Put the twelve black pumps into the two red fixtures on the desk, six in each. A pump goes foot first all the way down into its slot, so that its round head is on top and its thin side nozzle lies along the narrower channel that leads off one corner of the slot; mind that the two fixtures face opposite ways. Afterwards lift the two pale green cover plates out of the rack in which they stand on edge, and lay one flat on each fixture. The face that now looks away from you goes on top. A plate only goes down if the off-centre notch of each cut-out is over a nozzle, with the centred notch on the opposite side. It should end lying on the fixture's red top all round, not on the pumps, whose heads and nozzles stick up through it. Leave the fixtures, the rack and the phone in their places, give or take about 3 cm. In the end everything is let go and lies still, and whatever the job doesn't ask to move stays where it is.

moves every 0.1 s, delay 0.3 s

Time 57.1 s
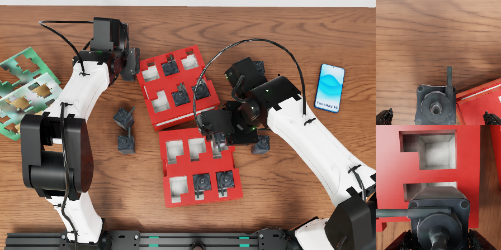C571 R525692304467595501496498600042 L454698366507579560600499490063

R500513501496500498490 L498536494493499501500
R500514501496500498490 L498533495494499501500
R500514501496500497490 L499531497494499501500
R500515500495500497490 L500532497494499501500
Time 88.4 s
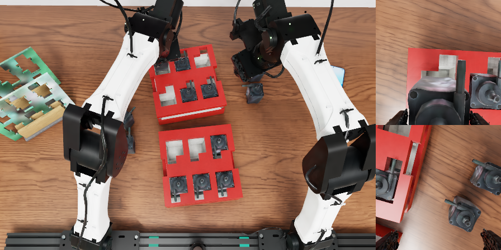C571 R539685353485594530593502537062 L481688362496590543599497516041

R524528520498520497500
R520533514497518497500
R517529511497516497500
R514529505497512497500
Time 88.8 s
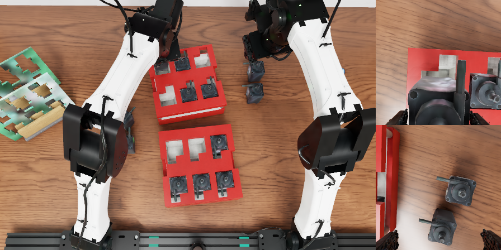C571 R546686362490595531598503522062 L481688362496590543599497516041

R511526503498509497500
R510524499498506497500
R509525495496505496500
R509524495497505496500
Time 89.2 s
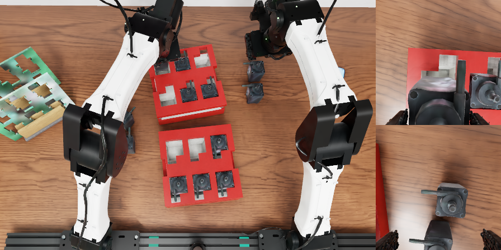C571 R549693367494595532600503509062 L481688362496590543599497516041

R509523496497504496500
R508523494497504496500
R508522495497504497500
R508520494497504497500
